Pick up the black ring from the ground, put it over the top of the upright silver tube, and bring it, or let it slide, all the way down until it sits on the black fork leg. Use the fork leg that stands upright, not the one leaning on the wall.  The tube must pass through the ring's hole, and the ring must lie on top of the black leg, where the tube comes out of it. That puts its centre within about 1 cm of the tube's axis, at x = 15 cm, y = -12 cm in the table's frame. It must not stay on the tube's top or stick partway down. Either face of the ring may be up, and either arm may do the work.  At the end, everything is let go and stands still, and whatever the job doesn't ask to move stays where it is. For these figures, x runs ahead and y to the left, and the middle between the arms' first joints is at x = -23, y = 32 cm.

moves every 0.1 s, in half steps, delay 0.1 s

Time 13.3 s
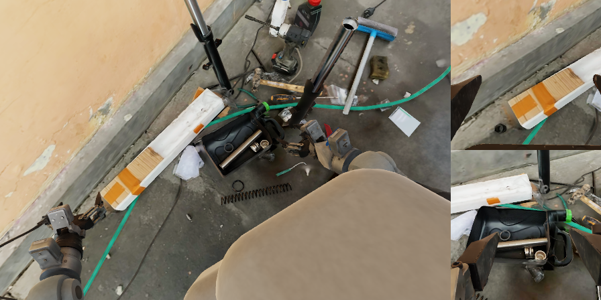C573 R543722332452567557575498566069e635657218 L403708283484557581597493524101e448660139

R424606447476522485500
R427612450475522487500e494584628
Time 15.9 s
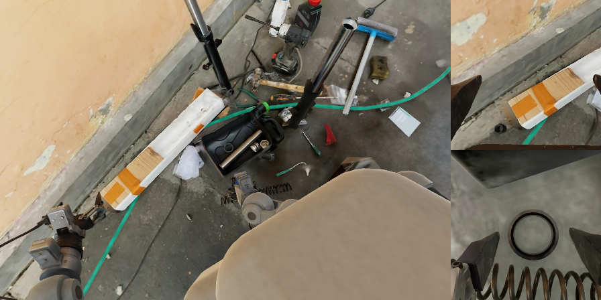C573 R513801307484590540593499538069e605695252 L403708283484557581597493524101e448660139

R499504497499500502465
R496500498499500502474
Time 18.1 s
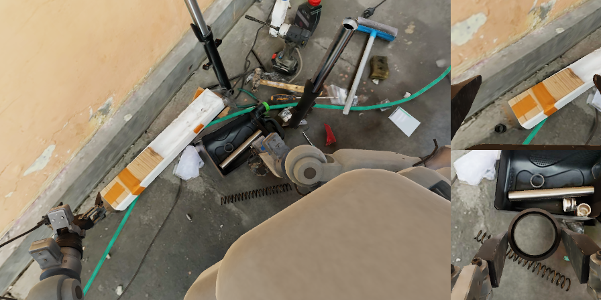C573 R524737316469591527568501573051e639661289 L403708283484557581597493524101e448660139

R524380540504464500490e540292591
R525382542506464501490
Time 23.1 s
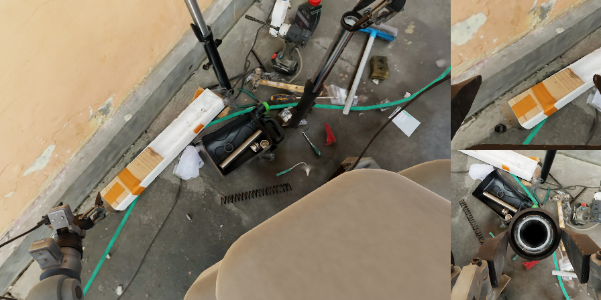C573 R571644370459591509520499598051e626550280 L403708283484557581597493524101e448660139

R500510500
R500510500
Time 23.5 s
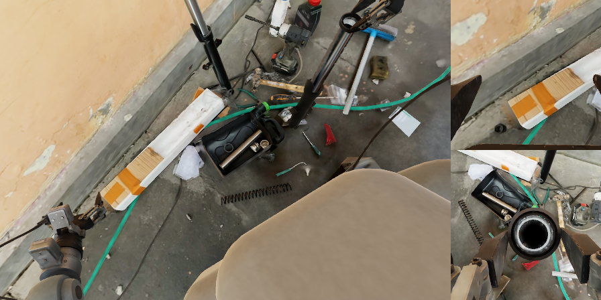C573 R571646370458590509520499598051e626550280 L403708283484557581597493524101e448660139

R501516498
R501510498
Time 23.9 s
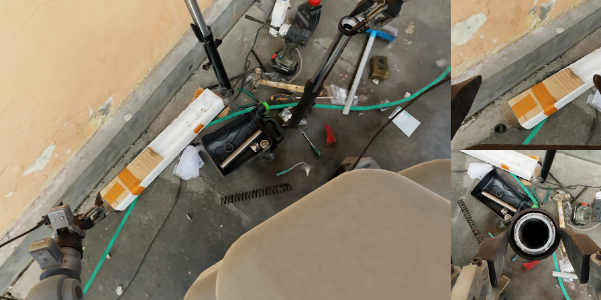C573 R571648370458590509520499598051e627551280 L403708283484557581597493524101e448660139

R498514499
R499510497
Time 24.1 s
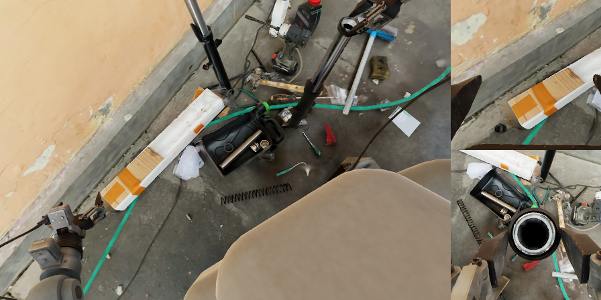C573 R571649370458590509520499598051e627551281 L403708283484557581597493524101e448660139

R501504498
hold
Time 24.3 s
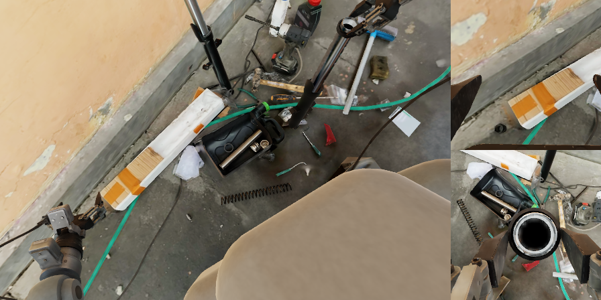C573 R571650370458591509520499598051e627551281 L403708283484557581597493524101e448660139

hold
hold
R500502500500500500520
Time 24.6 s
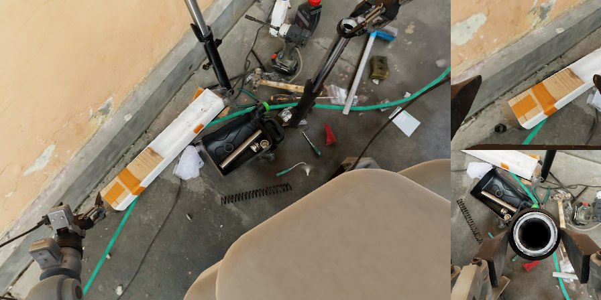C573 R571650370459591509520499598051e627551281 L403708283484557581597493524101e448660139

R500502500500500500520
R500502500500500500532
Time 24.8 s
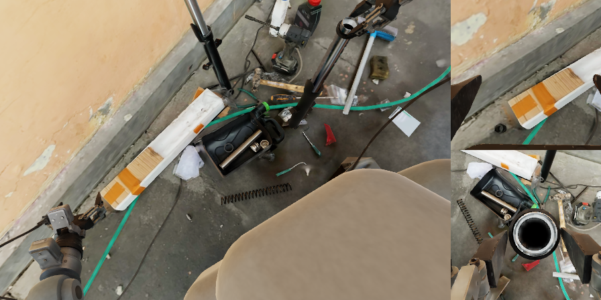C573 R571650370458590509520499598059e627551281 L403708283484557581597493524101e448660139

R500502500500500500521
R511502497500500500527
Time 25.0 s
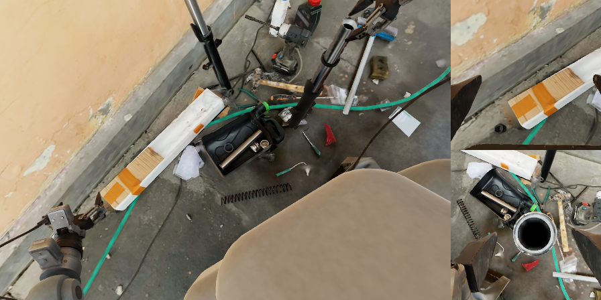C573 R571650370458590509520499598078e627551281 L403708283484557581597493524101e448660139

R522502493500500500518
R544498489499500502512
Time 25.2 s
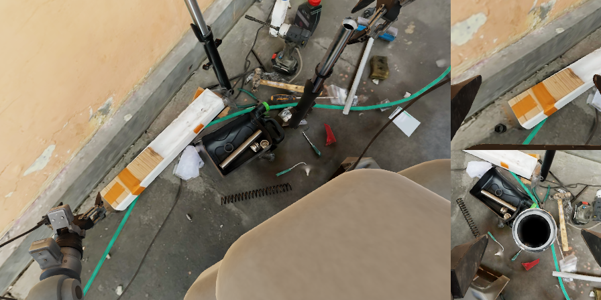C573 R572650369459591509520499598093e628551281 L403708283484557581597493524101e448660139

R562496485
R572496488
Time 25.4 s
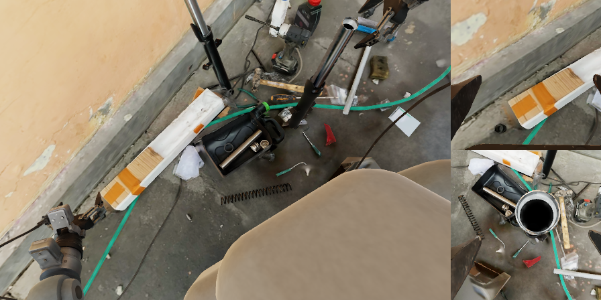C573 R577651367458590508519500598100e629552279 L403708283484557581597493524101e448660139

R573496486
R555494490
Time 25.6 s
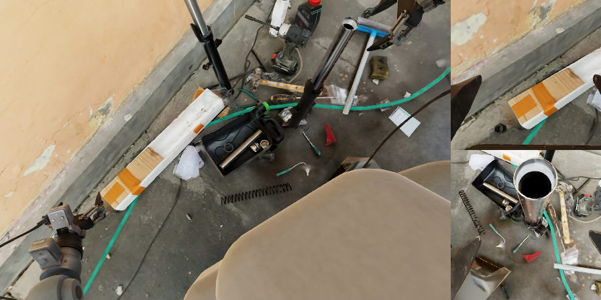C573 R584651366458590508519500598100e630552276 L403708283484557581597493524101e448660139

R538494497
R518494500
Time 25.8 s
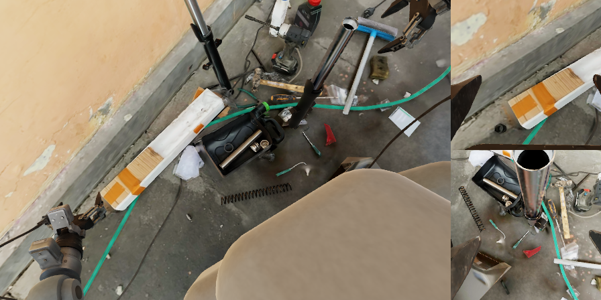C573 R589651365458590508520500598100e631553274 L403708283484557581597493524101e448660139

R508494502
R504494502
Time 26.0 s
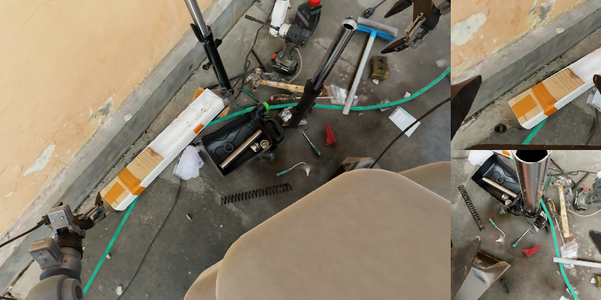C573 R590651365458590508520500598100e631553274 L403708283484557581597493524101e448660139

R504496502
R504496502
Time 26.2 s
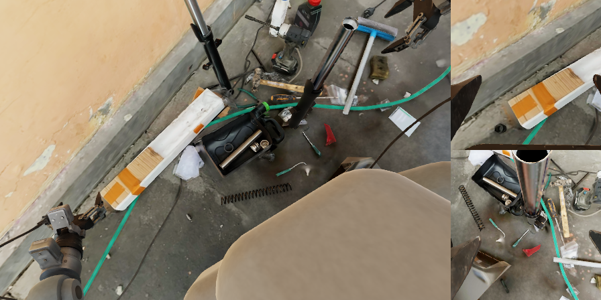C573 R590651365458590508520500598100e631553274 L403708283484557581597493524101e448660139

R501496503
R501496503
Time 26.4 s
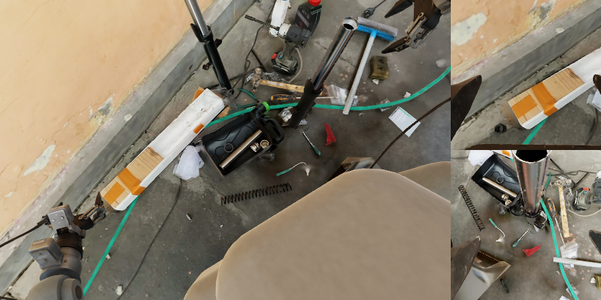C573 R590651365458590508520500598100e631553273 L403708283484557581597493524101e448660139

hold
hold
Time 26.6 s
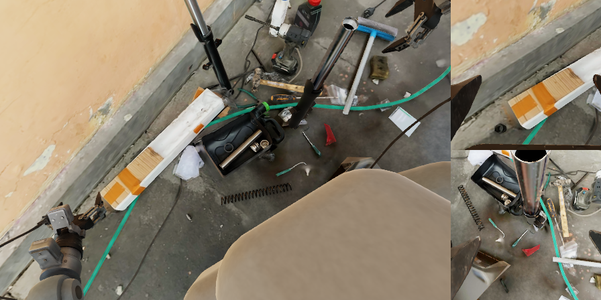C573 R590650365458590509520500598100e631553273 L403708283484557581597493524101e448660139

hold
hold
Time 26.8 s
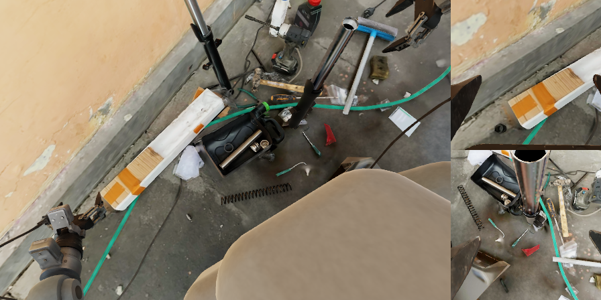C573 R590650365458590509520500598100e631553273 L403708283484557581597493524101e448660139

hold
hold
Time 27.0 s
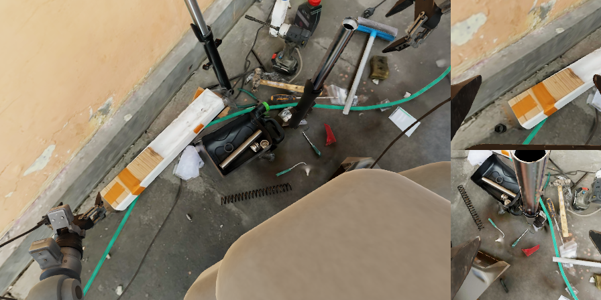C573 R590650365458590509520500598100e631553273 L403708283484557581597493524101e448660139

hold
hold
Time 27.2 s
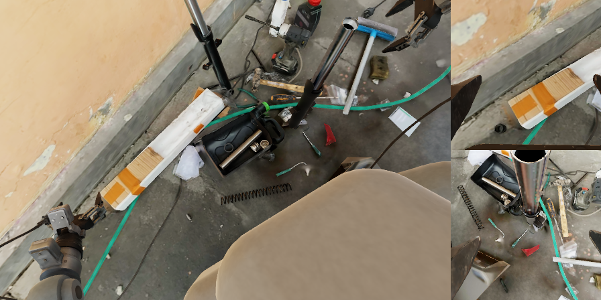C573 R590650365458590509520500598100e631553273 L403708283484557581597493524101e448660139

done
